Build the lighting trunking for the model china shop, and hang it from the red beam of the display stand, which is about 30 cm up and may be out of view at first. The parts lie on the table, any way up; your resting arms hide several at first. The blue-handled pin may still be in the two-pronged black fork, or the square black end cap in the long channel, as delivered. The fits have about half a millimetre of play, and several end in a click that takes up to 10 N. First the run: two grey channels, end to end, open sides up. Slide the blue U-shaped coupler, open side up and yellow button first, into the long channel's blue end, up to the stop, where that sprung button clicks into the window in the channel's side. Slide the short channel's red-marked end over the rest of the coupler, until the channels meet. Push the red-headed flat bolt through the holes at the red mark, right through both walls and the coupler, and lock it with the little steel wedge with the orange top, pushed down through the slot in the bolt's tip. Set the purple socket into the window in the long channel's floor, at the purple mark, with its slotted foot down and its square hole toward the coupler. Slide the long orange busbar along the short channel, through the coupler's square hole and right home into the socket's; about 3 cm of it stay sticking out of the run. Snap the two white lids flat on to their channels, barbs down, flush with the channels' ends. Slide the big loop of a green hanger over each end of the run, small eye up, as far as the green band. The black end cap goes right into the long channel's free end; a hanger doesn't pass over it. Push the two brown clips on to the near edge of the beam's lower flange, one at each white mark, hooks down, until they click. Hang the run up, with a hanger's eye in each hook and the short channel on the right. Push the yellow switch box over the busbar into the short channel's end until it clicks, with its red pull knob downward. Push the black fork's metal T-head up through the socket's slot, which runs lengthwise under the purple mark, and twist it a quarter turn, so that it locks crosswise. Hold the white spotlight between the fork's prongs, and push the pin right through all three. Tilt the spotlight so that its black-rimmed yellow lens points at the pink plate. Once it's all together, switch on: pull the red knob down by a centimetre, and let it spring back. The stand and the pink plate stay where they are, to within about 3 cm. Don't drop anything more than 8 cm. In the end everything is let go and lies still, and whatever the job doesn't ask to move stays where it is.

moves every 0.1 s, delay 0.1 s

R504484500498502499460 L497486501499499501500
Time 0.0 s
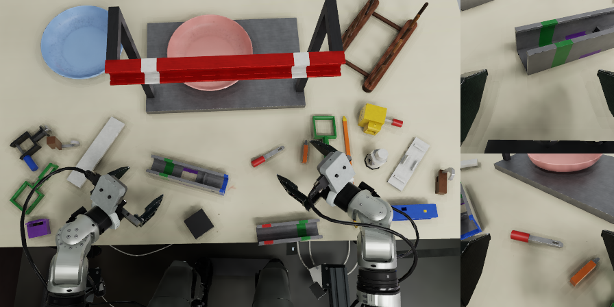C575 R527692301432532566571503570091e557676225 L455705292558543569578493438091e429683215

R509467500496504498460 L494472501497497501500
R525456500489511495460 L484456505493493503500
R539456500483518493460 L476450507489489504500
R550470499477524491460 L462456508483484506500
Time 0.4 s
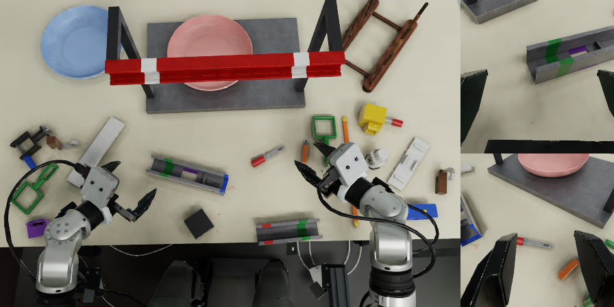C575 R535679302443543569578505562031e561670228 L450692295552550570582494444091e425679221

R555483498474526491469 L453466507478479507500
R558495497473527490487 L446477508475476508500
R560503496471528490500 L445486508473475507500
R560508496471528490500 L445493507473475507500
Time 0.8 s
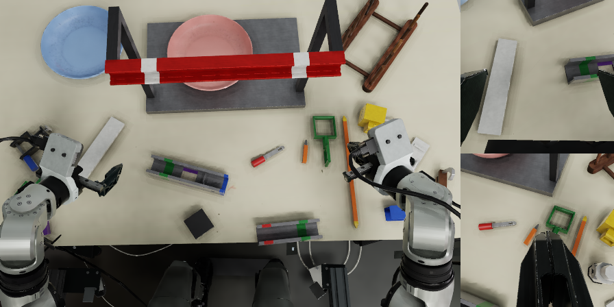C575 R553672302470568567593508535000e565655236 L433679300526570567595495468091e420663235

R563510496471529489500 L449495506473476506500
R557511494474526489500 L455497506476479505500
R552513492476524490500 L457503503477480505500
R536511492485516493500 L467506499485486505500
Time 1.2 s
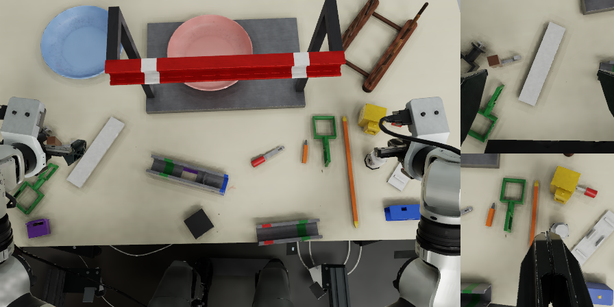C575 R570673302495586550600503506000e564642243 L420673304508586551600496491091e419645244

R524510492491509495500 L477510494490491504500
R510506494496503498500 L491507495496497502500
R506501498 L496500499
R504498500 L497497501
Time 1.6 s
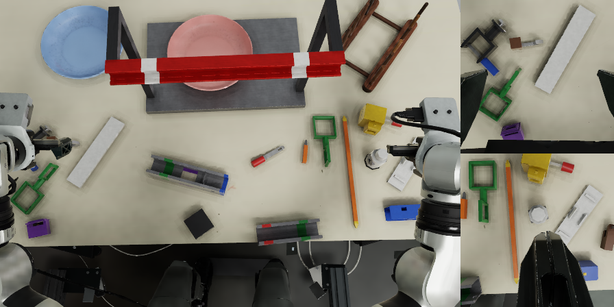C575 R575675300500590543600500499000e562638246 L415676303502590543600499498091e422640246

R504497500 L498496501
R503498500 L498497501
L499498501
L499498500
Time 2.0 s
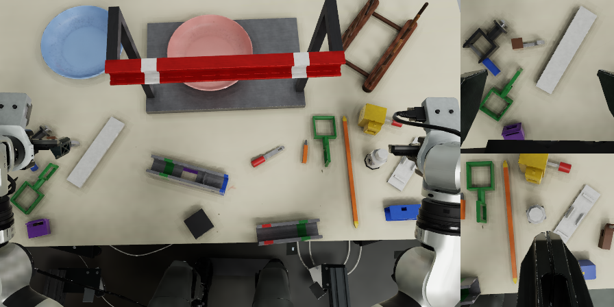C575 R576675300502590543600499498000e562638246 L414676303501590543600500499091e422640246

hold
hold
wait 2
L508496500501506498487
L516494499502512497487
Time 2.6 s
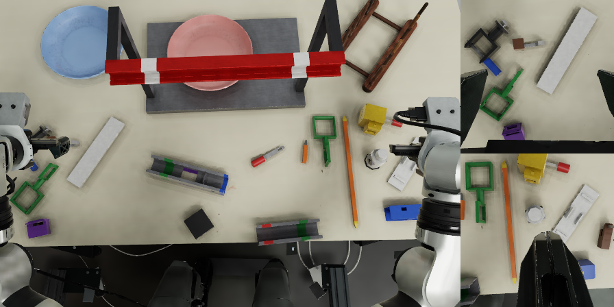C575 R576675300502590543600499498000e562638246 L414675303502590544600499498086e421639246

L526490498503522496492
L535489497504528495500
L542487496505534494500
L548487496505538493500
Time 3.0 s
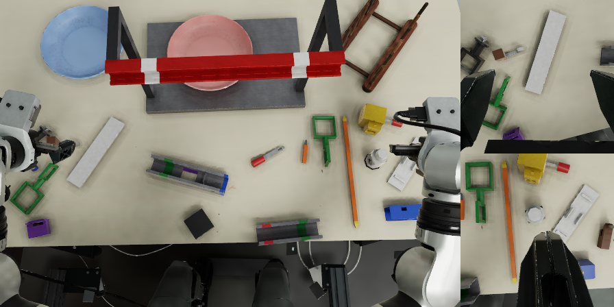C575 R576675300502590543600499498000e562638246 L424670302520587546595494469079e419637243

L550492496506540492500
L547499495506539493500
L546508495506539492500
L547512495506539492500
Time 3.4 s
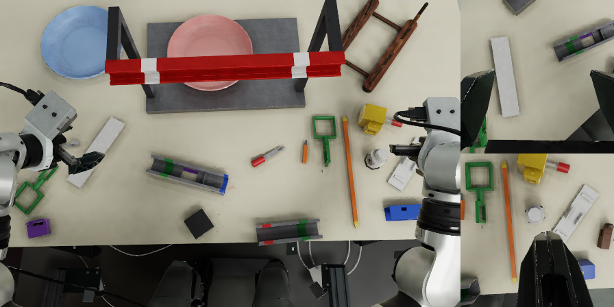C575 R576675300502590543600499498000e562638246 L441669300548580535570490429079e419638242

L547520496507539492500
L546524496508539492500
L545534496508538492500
L543541497508538492500
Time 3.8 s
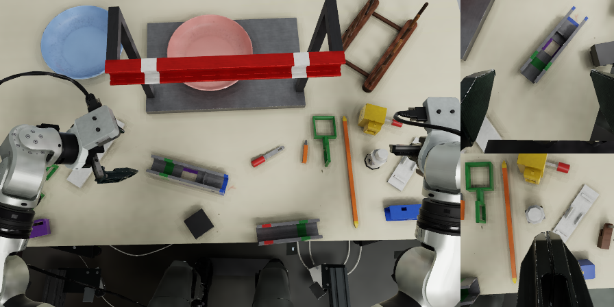C575 R576675300502590543600499498000e562638246 L458678298568573512528490404079e422646246

L540546497508537492500
L536547498508535493500
L528541497506528494500
L519535498505522496500
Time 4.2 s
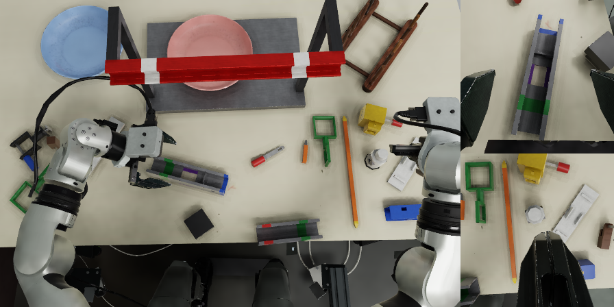C575 R576675300502590543600499498000e562638246 L474694296575565486484497401079e433656255

L507519500503512498500
L501509500502505500500
L493502501
hold
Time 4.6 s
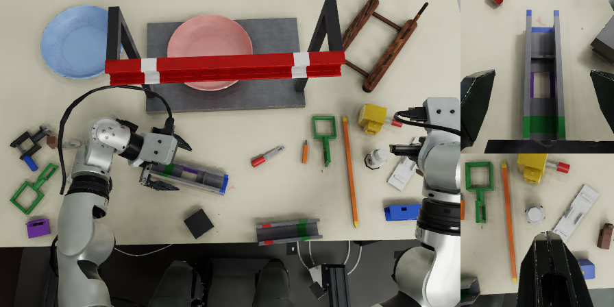C575 R576675300502590543600499498000e562638246 L475699296574565480474500403079e443659259

L502501499
L502500499
L502500499
hold
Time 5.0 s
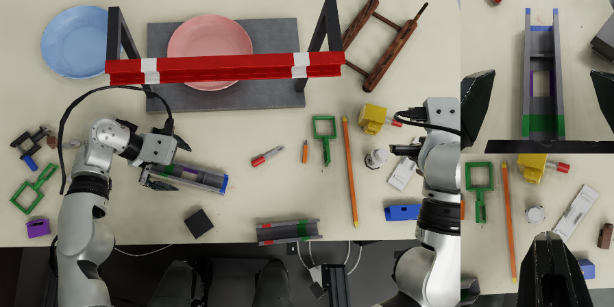C575 R576675300502590543600499498000e562638246 L476699296573565480473500404079e443659259

hold
hold
hold
L509510498
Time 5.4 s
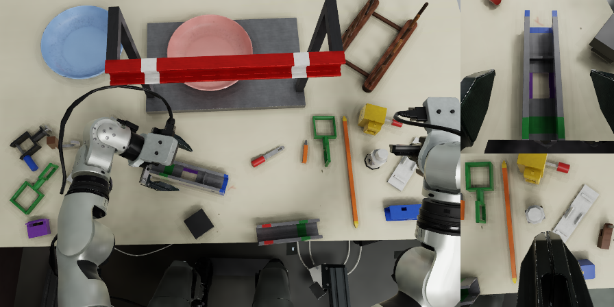C575 R576675300502590543600499498000e562638246 L476699296573565479473500404079e443660259

L518519496
L521522494
L519520495
L514515497
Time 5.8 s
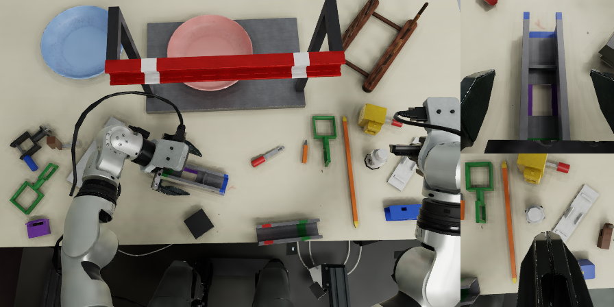C575 R576675300502590543600499498000e562638246 L482705294574564480474500403079e444662258

L512513497
L504509498
L501505499
L500502500
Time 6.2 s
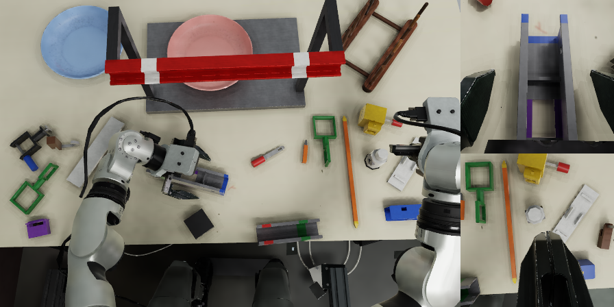C575 R576675300502590543600499498000e562638246 L485708294574564480474500403079e446664258

hold
hold
L500501499500501500460
L500500500500501500460
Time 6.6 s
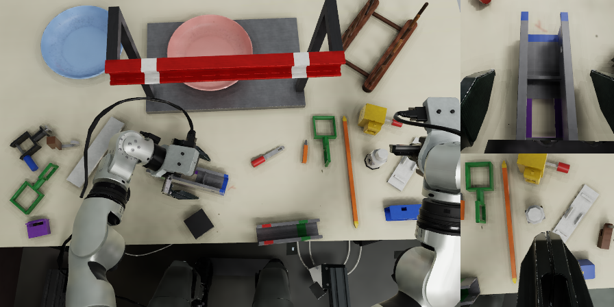C575 R576675300502590543600499498000e562638246 L485709293574564480474500403065e446664258

L500500500500500499460
L500499501500500500460
L500499500500500500463
L500499500500500500463
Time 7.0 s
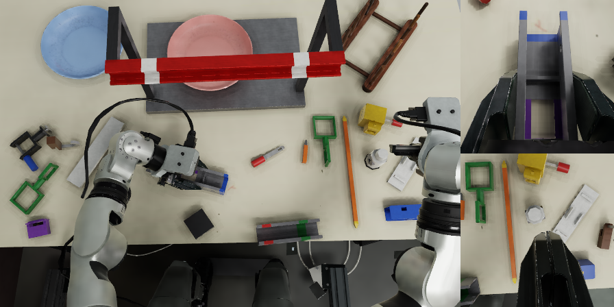C575 R576675300502590543600499498000e562638246 L485709294574564480474499403038e447664258

L501499500500500500463
hold
hold
hold
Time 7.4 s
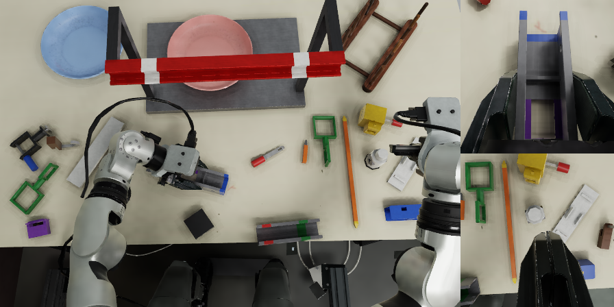C575 R576675300502590543600499498000e562638246 L485708293574564479473499404038e447664258

hold
R505500501500496494540
R511501501499492489540
R517501502499486482540
R520503502498484479537
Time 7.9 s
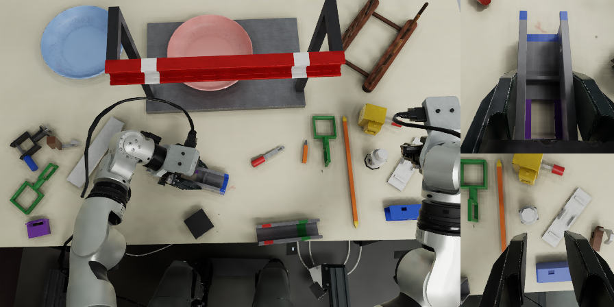C575 R579675301508590543599489505043e563638245 L485708293574564479473500404038e446664258

R522505501496478474524
R522507500493474472511
R519509497489470471500
R514512495487468472500
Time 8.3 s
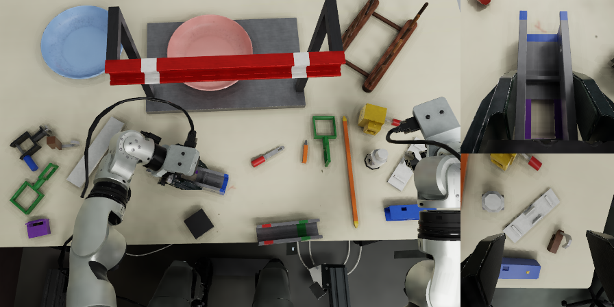C575 R587677300523588541586461534067e565638241 L485708293574564479473499404038e446664258

R510516490483468474500
R508518487481468476500
R506521483477469479500
R506524478475470480500
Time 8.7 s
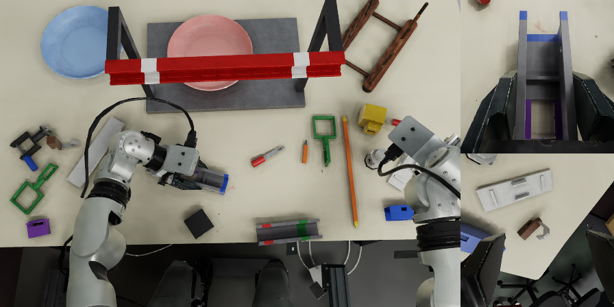C575 R590682296534588532553454571067e567638238 L485708293574564479474499404038e446664258

R505526473473471482500
R506526469472471483500
R506525468472474485500
R507524469474477487500
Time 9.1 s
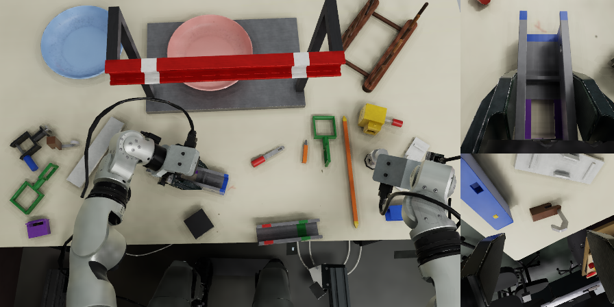C575 R592691285543589516515475596067e569638234 L485708293574564479474499404038e446664258

R507520473478481489500
R507516476481485491500
R504509485489491495500
R503504493495497497500
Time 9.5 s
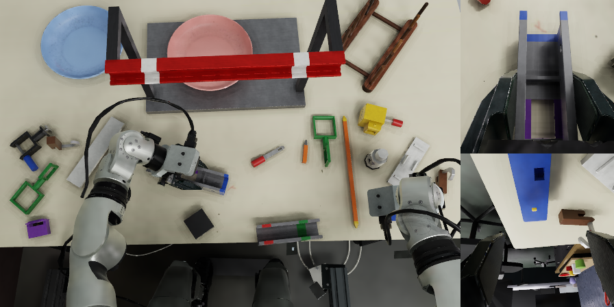C575 R593697278550587505494497600067e569638233 L485708293574564479474499404038e446664258

R503501497
R503501498
R502501499
R502501499
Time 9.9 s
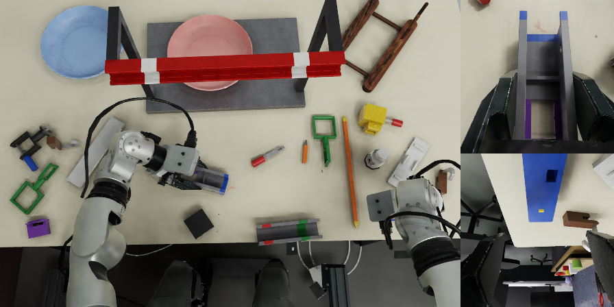C575 R593697277550586505493499600067e569638233 L485708293574564479474499404038e446664258

hold
hold
hold
R506511500
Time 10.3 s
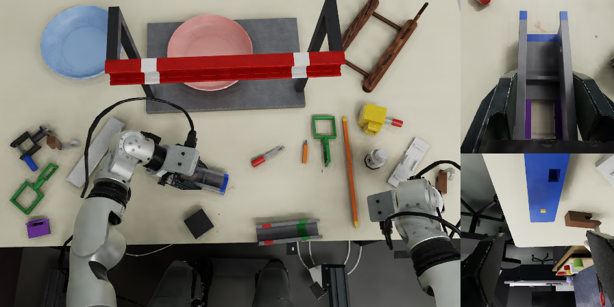C575 R594697277551586504494499600067e569639233 L485708293574564479474499404038e446664258

R512523500500501501500
R515526500
R513523500
R510517499
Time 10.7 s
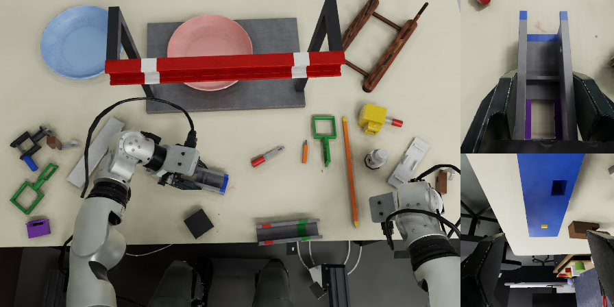C575 R597705277550586504494499600067e569643235 L485708293574564479474499404038e446664258

R508515499
R506508498
R503504498
R501501498
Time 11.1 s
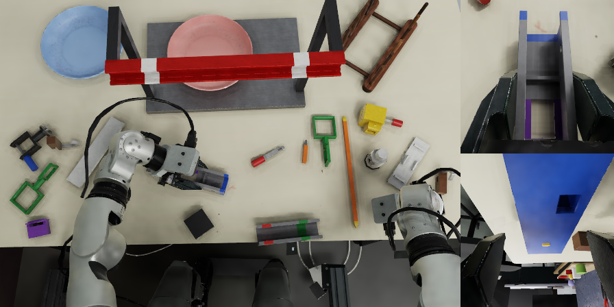C575 R599708277550586504494498600067e568645236 L485708293574564479474499404038e446664258

R501501498
R501501498
R501501498
hold
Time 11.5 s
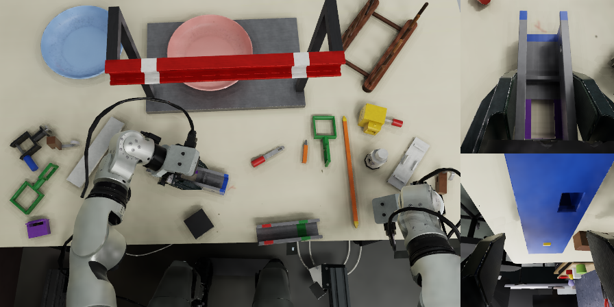C575 R599709277550586504494499600067e568645236 L485708293574564479474499404038e446664258

hold
hold
R500500500500500500460
R500500500500500500460
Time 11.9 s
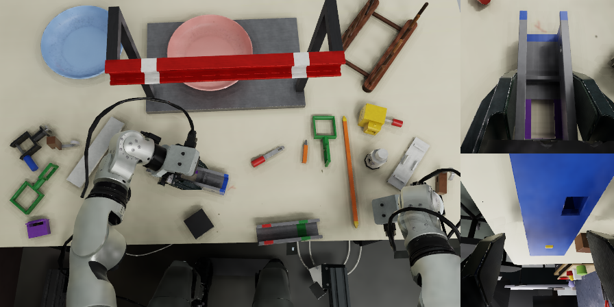C575 R599709277550587504494499600054e568645236 L485708293574564479474499404038e446664258

R500499500500500500460
R500499500500500500466
R500500500500500500473
R500500500500500500473
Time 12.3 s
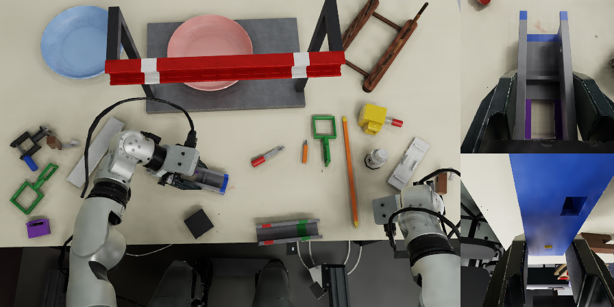C575 R600709277550586504494499600027e568645235 L485708293574564479474499404038e446664258

R500500500500500500473
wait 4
R500493500
R500486500
R489483506502500505490
R479485511503501510490
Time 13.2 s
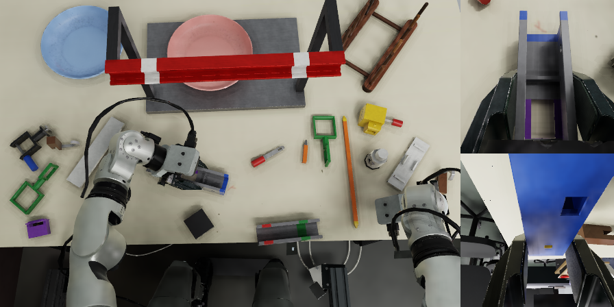C575 R600705277550587504495498600027e569643235 L485708293574564479474499404038e446664258

R458489520507503521490
R444491527510504530490
R437493529513507538490
R437495527514508541490
